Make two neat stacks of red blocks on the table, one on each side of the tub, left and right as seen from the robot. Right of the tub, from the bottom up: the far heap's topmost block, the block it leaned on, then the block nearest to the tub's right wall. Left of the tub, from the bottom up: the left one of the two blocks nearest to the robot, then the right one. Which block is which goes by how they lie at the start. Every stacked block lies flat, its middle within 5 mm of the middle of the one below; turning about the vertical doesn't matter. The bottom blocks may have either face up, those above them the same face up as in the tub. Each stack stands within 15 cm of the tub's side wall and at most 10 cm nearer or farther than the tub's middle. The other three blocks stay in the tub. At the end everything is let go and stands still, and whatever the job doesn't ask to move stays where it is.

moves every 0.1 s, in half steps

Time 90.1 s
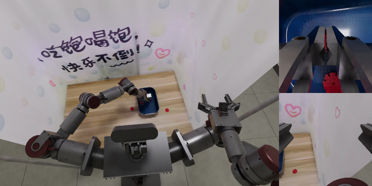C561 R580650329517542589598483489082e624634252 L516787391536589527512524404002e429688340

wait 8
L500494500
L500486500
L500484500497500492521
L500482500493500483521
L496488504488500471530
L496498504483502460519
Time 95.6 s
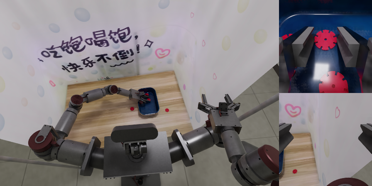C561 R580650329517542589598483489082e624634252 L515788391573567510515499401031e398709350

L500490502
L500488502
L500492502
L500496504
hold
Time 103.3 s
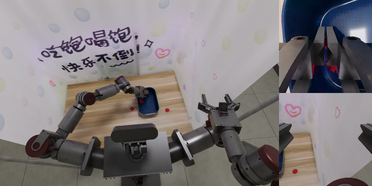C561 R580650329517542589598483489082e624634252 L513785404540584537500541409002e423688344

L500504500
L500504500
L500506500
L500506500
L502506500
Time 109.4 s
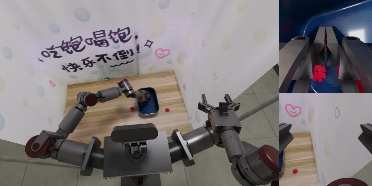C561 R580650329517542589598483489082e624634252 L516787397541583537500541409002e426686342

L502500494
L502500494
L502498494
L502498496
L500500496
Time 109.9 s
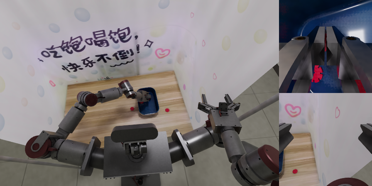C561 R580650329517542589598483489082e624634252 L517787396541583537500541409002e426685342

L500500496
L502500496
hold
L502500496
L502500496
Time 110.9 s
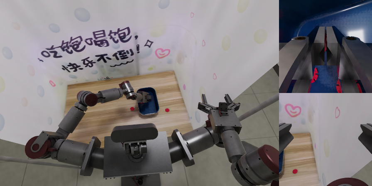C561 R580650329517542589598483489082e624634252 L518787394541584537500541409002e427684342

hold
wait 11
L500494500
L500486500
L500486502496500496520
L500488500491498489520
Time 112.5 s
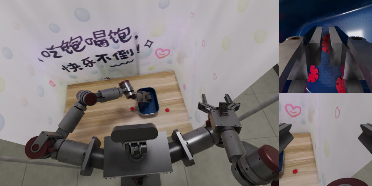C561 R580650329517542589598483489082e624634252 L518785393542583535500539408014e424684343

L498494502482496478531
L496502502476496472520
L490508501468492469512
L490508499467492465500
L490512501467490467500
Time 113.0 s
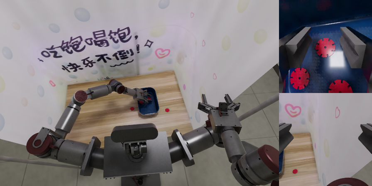C561 R580650329517542589598483489082e624634252 L518784392563576518509516402039e407696350

L488514499468490469500
L492512499478494478500
L492512497483494485500
L496506498491496493500
L498504496
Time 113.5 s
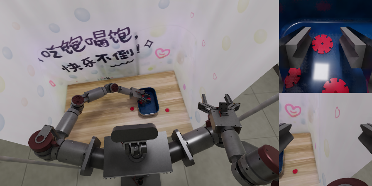C561 R580650329517542589598483489082e624634252 L517785392573568510515499401039e400709349

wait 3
L500502502
L502504502
L502504502
L502504502
L502504500
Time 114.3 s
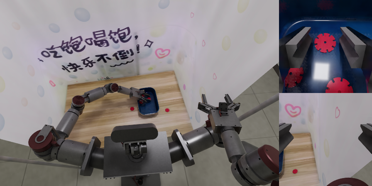C561 R580650329517542589598483489082e624634252 L516786393573568511515499401039e400710349

L500506500
L500506502
L502506502
L502504500
L502504500
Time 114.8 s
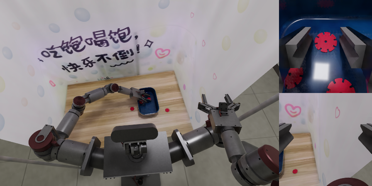C561 R580650329517542589598483489082e624634252 L517787394573568511515499401039e401711348

L500504500
L500506498
L500504500
L500504500
hold
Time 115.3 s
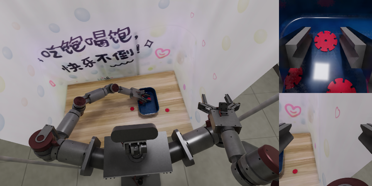C561 R580650329517542589598483489082e624634252 L517788393573568511515499401039e402712348

L500504500
L500500500
hold
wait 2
L500502500500500500491
L500502500500500500491
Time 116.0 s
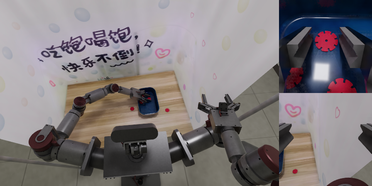C561 R580650329517542589598483489082e624634252 L517788394573568511515499401034e402712348

L500500500500500500493
hold
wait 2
L500496500
L500492500
L500488502
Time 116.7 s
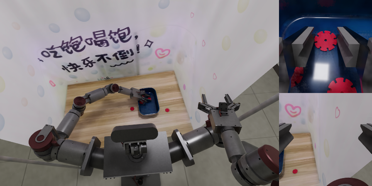C561 R580650329517542589598483489082e624634252 L517788393573568510515499401031e402711348

L500486502
L500490502
L500496502
hold
hold
L500484502
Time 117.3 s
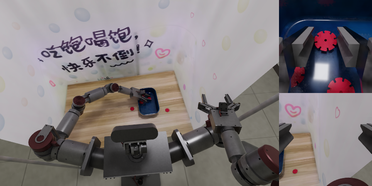C561 R580650329517542589598483489082e624634252 L517786393573568510515499401031e401709349

L500470500
L502446502
L504432500
L523432488
L542436473
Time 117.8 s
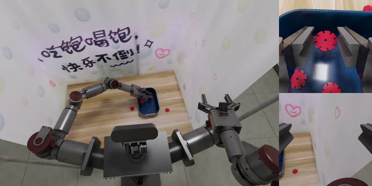C561 R580650329517542589598483489082e624634252 L519774392573568510516498401031e399701351

L559456461504502498500
L570474454
L575488446502502498500
L577492444502502496500
L577500444
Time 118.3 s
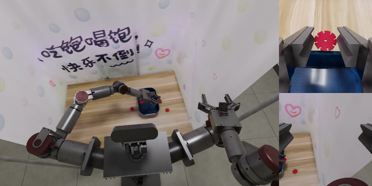C561 R580650329517542589598483489082e624634252 L538768378574566511515499401031e412695348

L577506444
L571518446500504498500
L566528449e557538461
L543548463
L526558472
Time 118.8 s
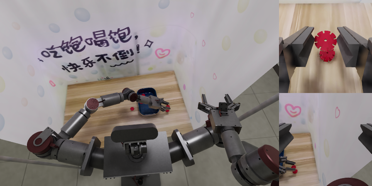C561 R580650329517542589598483489082e624634252 L552774368575565510514500401031e426702340

L511556485
L505548490
L500534494
L500526494
L500514496
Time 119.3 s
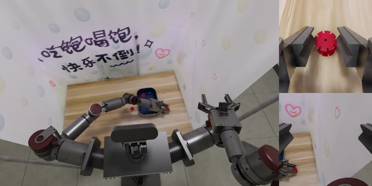C561 R580650329517542589598483489082e624634252 L553784368575566510514500401031e428710335

L500504496
hold
hold
L502504500
L502506500
L500506498
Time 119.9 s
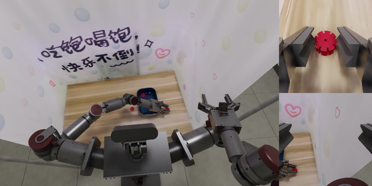C561 R580650329517542589598483489082e624634252 L553784368575566510514499401031e429711334

L500506498
L500504498500500498512
L500502500500500498512
L500502500500500500508
hold
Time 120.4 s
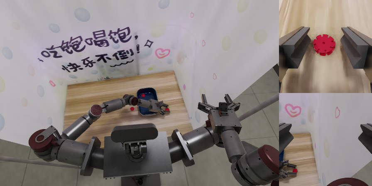C561 R580650329517542589598483489082e624634252 L553785367575565510514499401041e428711335

hold
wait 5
L498472500
L498444500
L487402509504502500533
L479374510504500500533
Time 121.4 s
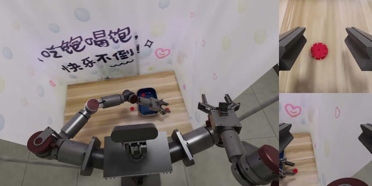C561 R580650329517542589598483489082e624634252 L552772365575565509514497401061e424700341

L461382515506500500522
L449404514506502500505
L455436514
L467460513
L481482507
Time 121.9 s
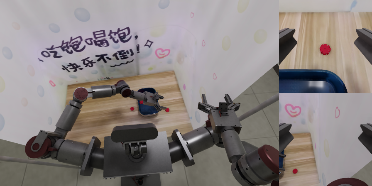C561 R580650329517542589598483489082e624634252 L542755367575566509513499401074e414682348

L494492505
hold
hold
hold
L483502513500500500466
L464506523500500500466
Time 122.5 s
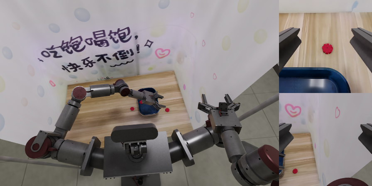C561 R580650329517542589598483489082e624634252 L540754369575565510513500401055e411682349

L438518543500498502475
L417528555498498504494
L417554557498498506500
L424576552498498506500
L447596532
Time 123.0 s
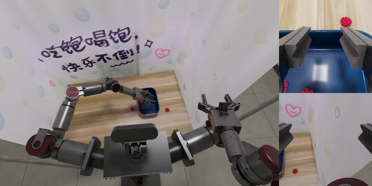C561 R580650329517542589598483489082e624634252 L522766381573568510513501401039e398691353

L466606519498498506500
L486596503496498506500
L496578498498500504500
L500558494
L500540494498500502500
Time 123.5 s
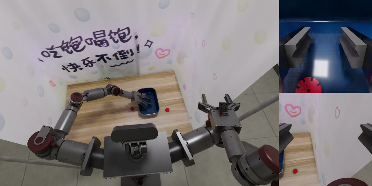C561 R580650329517542589598483489082e624634252 L518786383570571510514500401039e399704351

L500518496
L500506498
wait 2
L500504498
L500508498
L500510500
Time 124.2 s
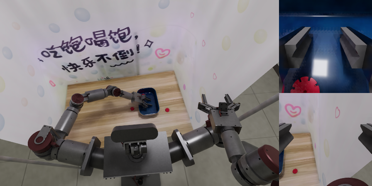C561 R580650329517542589598483489082e624634252 L518788383570571509514500401039e400706350

L500508500
L500506498
hold
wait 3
L498502502
L496502502
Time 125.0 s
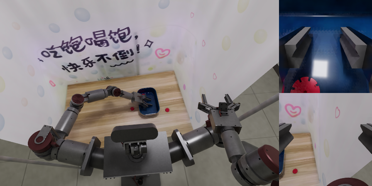C561 R580650329517542589598483489082e624634252 L519788383570570510514500401039e400707350

L494502502500498502500
L496502500
L496502502
L494502503
L494502502
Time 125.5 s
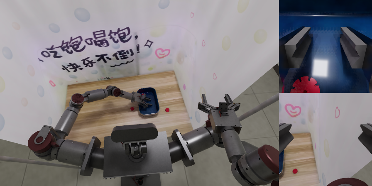C561 R580650329517542589598483489082e624634252 L518788384570571510515500401039e400706350

L494502502
L496502502
L496504502500498500500
L494504502
L492502503
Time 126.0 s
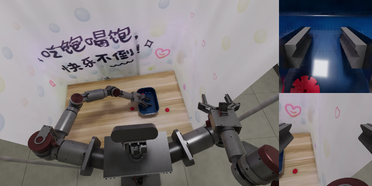C561 R580650329517542589598483489082e624634252 L517788384570571511516500401039e399706350

L494502502
L498504500
L498502500
hold
hold
L500500500
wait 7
L498500500
L496500500
L494500502
L492500501
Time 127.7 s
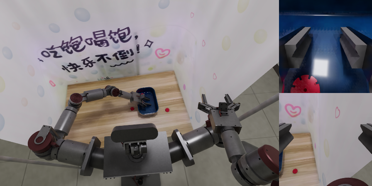C561 R580650329517542589598483489082e624634252 L516788384570571511516500401039e398705351

L494500502
hold
L500492500
L500484500
L500466500
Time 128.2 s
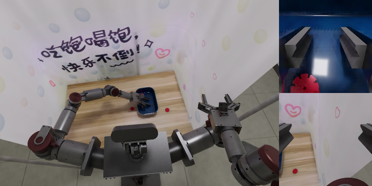C561 R580650329517542589598483489082e624634252 L515787383569571510515499401039e396703351

L500448502
L496414504
L490388503
L474378500502500498535
L458384495504500498535
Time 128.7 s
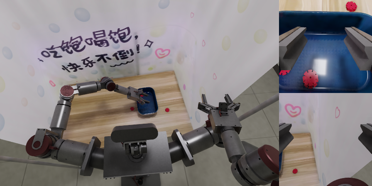C561 R580650329517542589598483489082e624634252 L511764381570571510515499401059e390686354

L446410494504500500524
L445430491502500500506
L456456492
L470472498
L486486499
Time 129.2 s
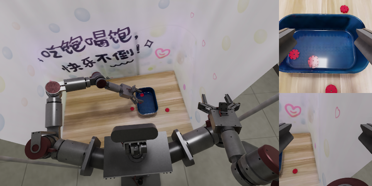C561 R580650329517542589598483489082e624634252 L501752379569571510515500401074e378675353

L496494504
hold
hold
hold
hold
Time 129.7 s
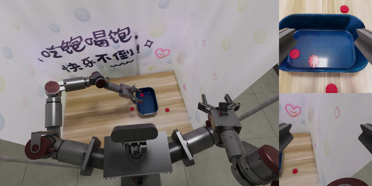C561 R580650329517542589598483489082e624634252 L500751379569571510515500401074e378675353

hold
hold
hold
hold
hold
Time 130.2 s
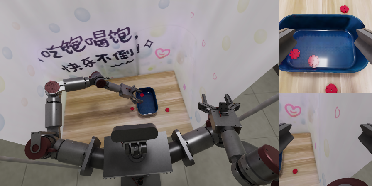C561 R580650329517542589598483489082e624634252 L500751379569571510515500401074e378675353

hold
hold
hold
hold
hold
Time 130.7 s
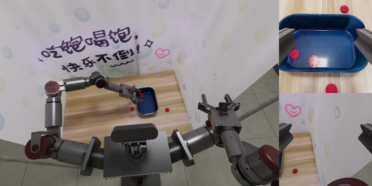C561 R580650329517542589598483489082e624634252 L500751379569571510515500401074e378675353

done
